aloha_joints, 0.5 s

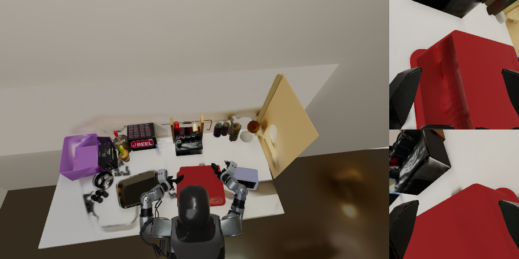R joints -29 -12 -26 -18 102 65 -58, 328 -138 121, 76 30 -58, -22 -72 -66, 82. L joints -17 29 16 -24 -95 66 27, 286 94 109, 67 -58 -46, -19 -74 65, 82. Camera -113 28 1227, 54 -3 -84, -3 -100 2
[-0.298, 0.503, 0.274, -0.427, -1.664, 1.151, 0.472, 1.00, -0.514, -0.216, -0.458, -0.307, 1.787, 1.143, -1.004, 1.00]

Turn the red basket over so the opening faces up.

[-0.298, 0.503, 0.274, -0.427, -1.664, 1.151, 0.472, 1.00, -0.506, -0.231, -0.450, -0.300, 1.786, 1.163, -1.017, 1.00]
